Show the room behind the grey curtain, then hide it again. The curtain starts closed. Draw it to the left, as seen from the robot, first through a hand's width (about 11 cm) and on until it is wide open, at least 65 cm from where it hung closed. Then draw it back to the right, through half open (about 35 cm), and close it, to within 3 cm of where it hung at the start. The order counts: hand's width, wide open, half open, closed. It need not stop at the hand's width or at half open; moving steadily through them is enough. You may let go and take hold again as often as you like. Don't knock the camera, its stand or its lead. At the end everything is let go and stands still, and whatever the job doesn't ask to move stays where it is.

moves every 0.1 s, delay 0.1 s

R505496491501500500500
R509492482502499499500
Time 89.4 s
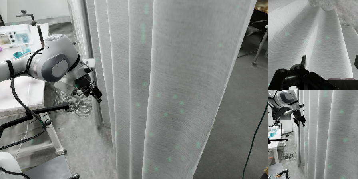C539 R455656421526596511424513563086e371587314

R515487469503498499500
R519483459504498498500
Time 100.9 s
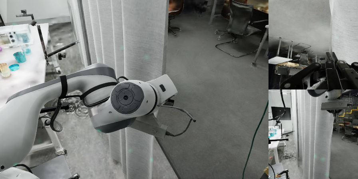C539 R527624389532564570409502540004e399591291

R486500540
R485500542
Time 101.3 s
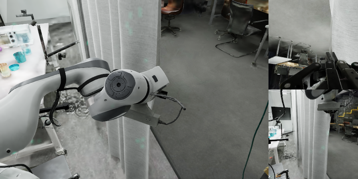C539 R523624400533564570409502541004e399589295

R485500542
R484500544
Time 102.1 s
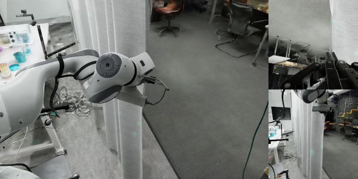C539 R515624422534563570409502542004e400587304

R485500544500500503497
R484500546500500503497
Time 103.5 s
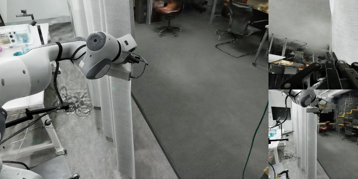C539 R500624461533563570409502541004e403584327

R483501549499501503497
R485501543499501503497
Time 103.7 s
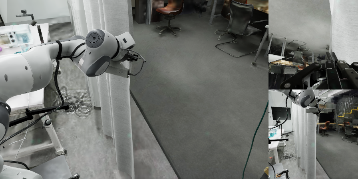C539 R498624466533563570409502541004e403584331

R486501541499501503497
R488501536499501503497
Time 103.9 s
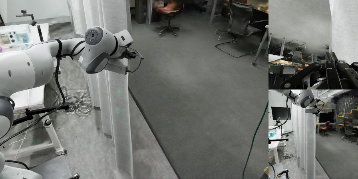C539 R496624472533563570409502541004e403585335

R490501531499501503497
R491501527499501503497
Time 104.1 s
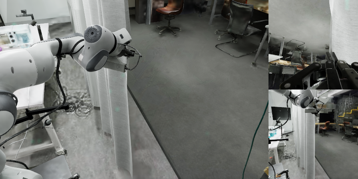C539 R494624476532563571409502540004e404585338

R492501524499502503497
R494501520499502503497
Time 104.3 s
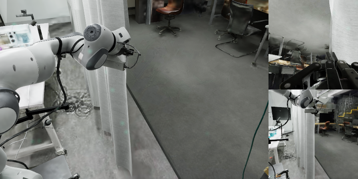C539 R493624479532563571408501540003e404586340

R494501518499502502497
R495501517499502502497
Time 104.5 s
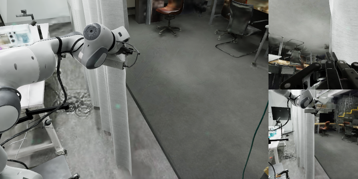C539 R493624481532563571408501540003e404586341

R495501516499502502497
R495501516498502502497
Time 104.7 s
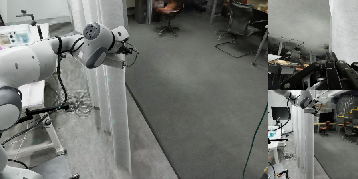C539 R492624482532563571408501540003e404586342

R496501514498502502497
R497501512498502502497
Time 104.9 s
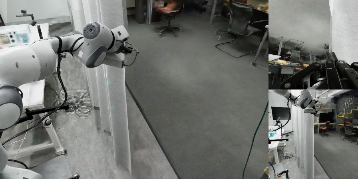C539 R492624483532563571408501540003e404586343

R498501509498502502497
R499501507498502502497
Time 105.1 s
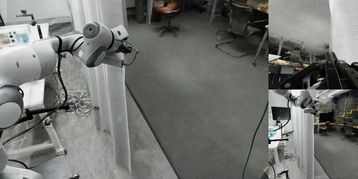C539 R491624484532563571408501540003e404586343

R499501506498502502497
R499501505498502502497
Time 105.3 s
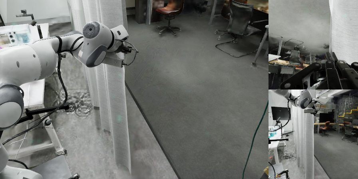C539 R491624484532563571408501540003e404586343

R499501505498502502497
R499501505498502502497
R499501505498502502497
R499501505498502502497
R499501505498502502497
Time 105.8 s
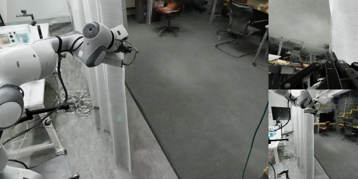C539 R491624485532563571409501541003e404587344

R500501504
R501501502
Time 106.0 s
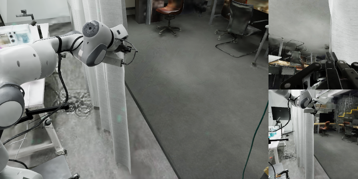C539 R491624486532564570409500541003e404587345

hold
R502501498
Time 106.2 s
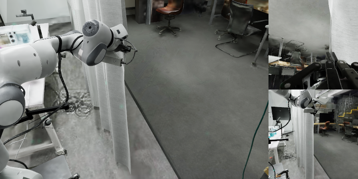C539 R491624486532564570409500541003e404587345

R502501497
R502501497
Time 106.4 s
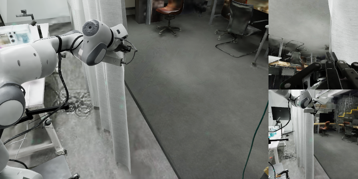C539 R491624486532564570409500541003e404587345

R502501497
R502501497
R502501497
R502501497
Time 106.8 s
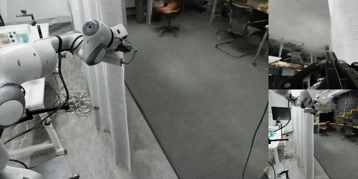C539 R491624486532564570409500542003e404587345

R506500487
R509499477
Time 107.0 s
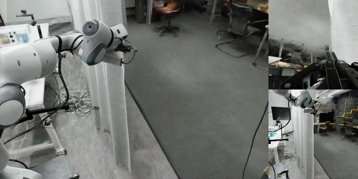C539 R491624486532564570409500542003e404587345

R514499463
R519499450
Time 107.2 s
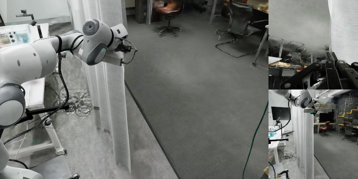C539 R491624484531565569409499542003e404587344

R521499446
R523499440
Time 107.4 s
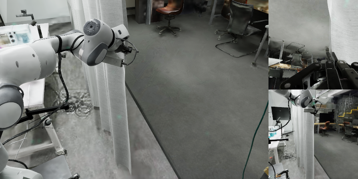C539 R493624480531566569409499542003e404586341

R524499437
R525499436
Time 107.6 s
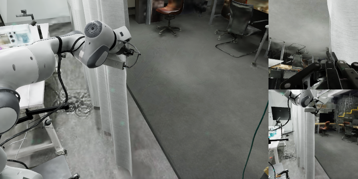C539 R495624474531566568410499543003e404585337

R521499446502499498497
R521499446502499498497
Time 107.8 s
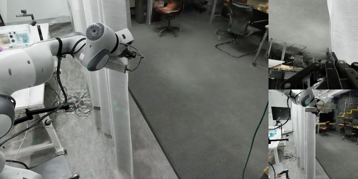C539 R498624466531567568410499543003e404585332

R521499447503499498497
R522498444503499498497
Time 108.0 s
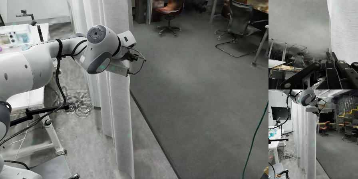C539 R500624461531567568410499543003e403584328

R519498451503499498497
R520498449503499497497
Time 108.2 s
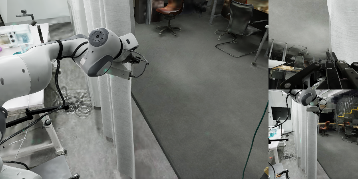C539 R502624454531567568409499542003e403584325

R520498448503499497497
R521498445503499497497
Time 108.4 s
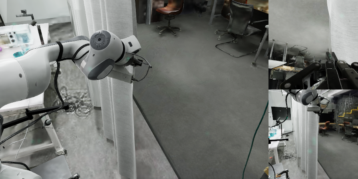C539 R504624449531567568409499542003e402584321

R519498452503499497497
R519498451503499497497
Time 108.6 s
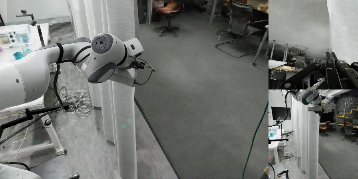C539 R507624442531567568409499542003e402584317

R520498450503499497497
R521498447503499497497
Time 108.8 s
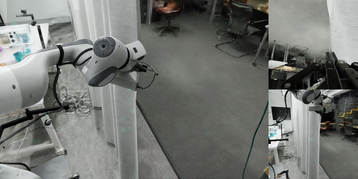C539 R509624437531567568409499542003e402585314

R518498455503499497497
R519498453503500497497
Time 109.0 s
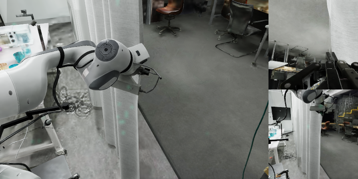C539 R511624430530567568409498542003e401585311

R519498452503500497497
R520498450503500496497
